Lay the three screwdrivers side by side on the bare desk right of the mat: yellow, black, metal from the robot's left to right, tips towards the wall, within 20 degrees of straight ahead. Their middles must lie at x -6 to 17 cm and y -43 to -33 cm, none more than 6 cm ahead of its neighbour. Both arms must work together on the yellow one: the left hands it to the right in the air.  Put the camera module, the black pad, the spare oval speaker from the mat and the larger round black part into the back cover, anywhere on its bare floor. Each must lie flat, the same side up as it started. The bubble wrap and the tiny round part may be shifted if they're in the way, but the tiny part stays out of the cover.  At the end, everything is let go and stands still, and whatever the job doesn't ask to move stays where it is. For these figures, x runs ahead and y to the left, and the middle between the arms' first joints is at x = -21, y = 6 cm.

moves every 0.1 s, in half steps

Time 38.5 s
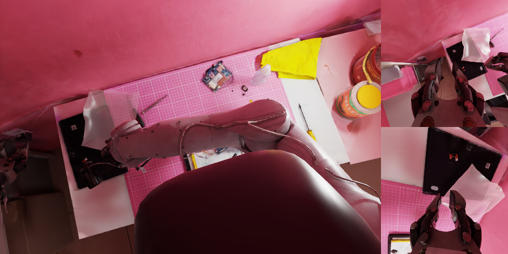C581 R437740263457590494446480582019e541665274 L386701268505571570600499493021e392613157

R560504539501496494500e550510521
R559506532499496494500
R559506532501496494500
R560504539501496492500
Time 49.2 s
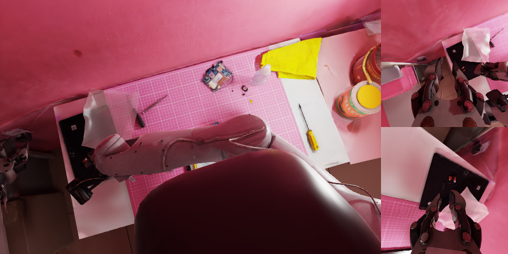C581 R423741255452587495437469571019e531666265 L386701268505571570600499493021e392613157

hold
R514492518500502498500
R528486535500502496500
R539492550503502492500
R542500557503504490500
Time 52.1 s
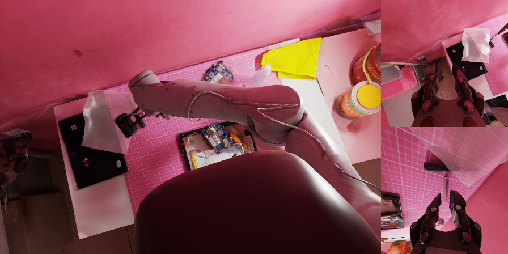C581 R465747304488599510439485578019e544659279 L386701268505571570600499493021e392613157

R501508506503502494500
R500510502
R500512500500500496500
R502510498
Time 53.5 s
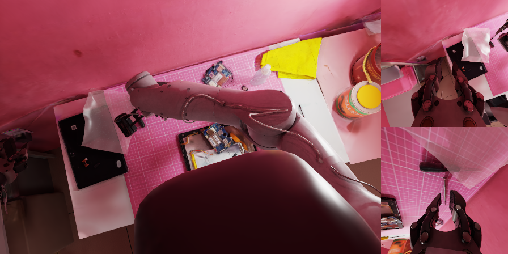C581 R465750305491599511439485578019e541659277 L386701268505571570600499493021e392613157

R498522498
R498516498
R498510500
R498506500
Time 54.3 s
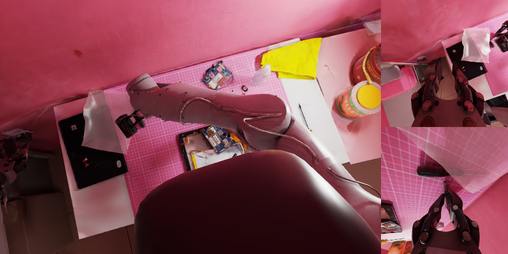C581 R464754305491599511439486578005e539660275 L386701268505571570600499493021e392613157

hold
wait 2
R500486498
R502470496
R500456498
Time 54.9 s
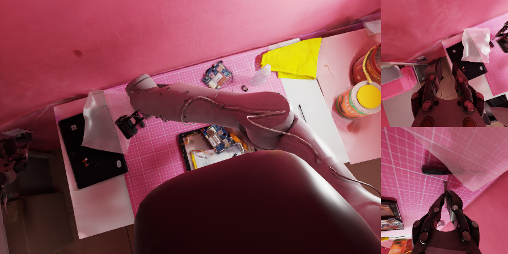C581 R465751304492599511439486578005e541660277 L386701268505571570600499493021e392613157

R500452502e518472524
R498470504e508478515
R499486508
R500496504
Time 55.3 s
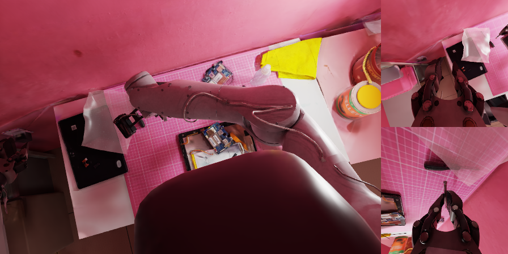C581 R465746304491599511439486578005e542657279 L386701268505571570600499493021e392613157

R500496502
R500494502
R500494504
R498496502
hold
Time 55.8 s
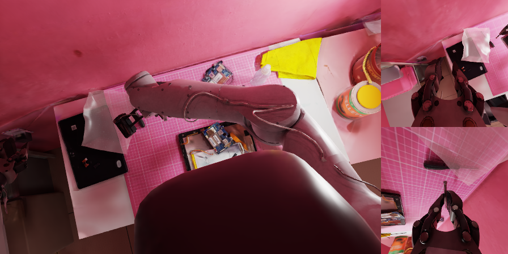C581 R465746304491599511439486578005e544656280 L386701268505571570600499493021e392613157

hold
R522492498
R547484497500496498496
R564488499500490496496
R570492499500488496496
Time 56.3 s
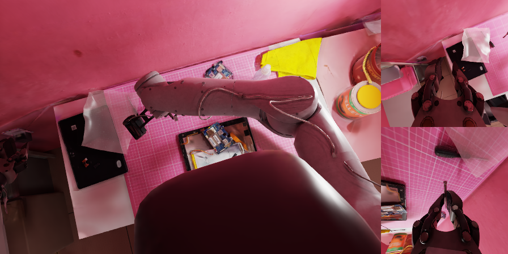C581 R474744303492599511435487575005e553655284 L386701268505571570600499493021e392613157

R575498498500486496496
R577498498500484496496
R575500496501484494496
R575500496501486494496
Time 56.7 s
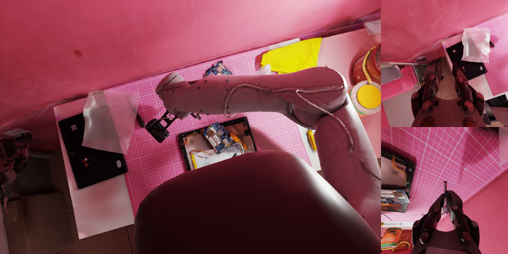C581 R489743302494599511427489567005e566653288 L386701268505571570600499493021e392613157

R573500496498486496496
R575498496498484496496
R575498496500486496496
R575500496500486496496e556468506
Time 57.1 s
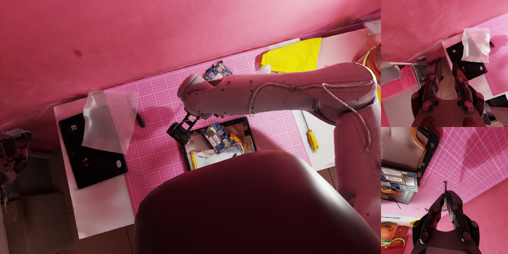C581 R502743301496599510421491560005e577651289 L386701268505571570600499493021e392613157

R575500494499484494496e552464505
R577496498501484494496
R573498496500486496496
R575500494498486496496
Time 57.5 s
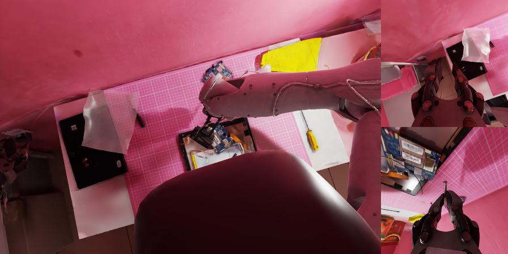C581 R518743300498600509413494549005e590644289 L386701268505571570600499493021e392613157

R575500494498486496496e547462495
R575500494499486494496e543456494
R577496498501486494496
R575498496498486496496
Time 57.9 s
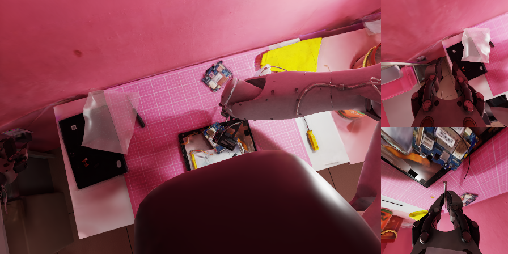C581 R531742299500600509409496540005e598639287 L386701268505571570600499493021e392613157

R575500492498486496496
R575500492498488496496e540462486
R575500492496488496496e534454485
R577496498501484494496
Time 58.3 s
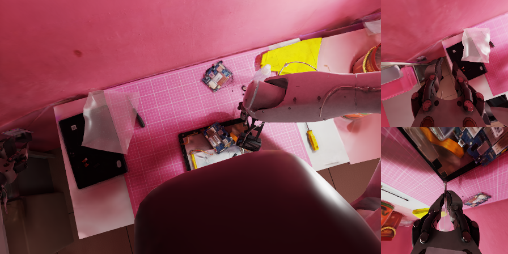C581 R546743298502600507405499530005e607633283 L386701268505571570600499493021e392613157

R575498496501486494496
R573500492497488494496
R573498494496486496496e526458481
R573498494498486496496e522452482
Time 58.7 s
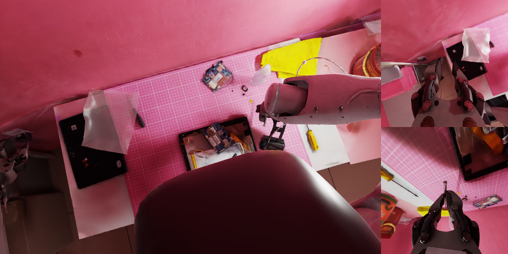C581 R562742296504600507402503518005e615626278 L386701268505571570600499493021e392613157

R577496496499486494496
R573498494498486496496
R573500494498486496496
R573500492498488496496e512460483
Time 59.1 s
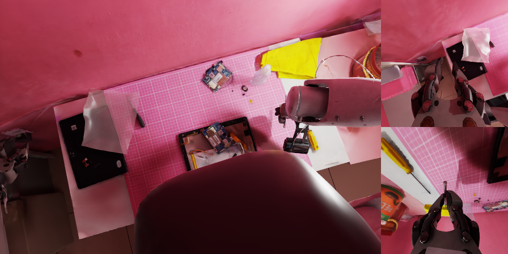C581 R577743295506600506400506507005e621620273 L386701268505571570600499493021e392613157

R571498493498488496496e506458485
R575496496499484494496
R573498496498486496496
R573500494496488496496
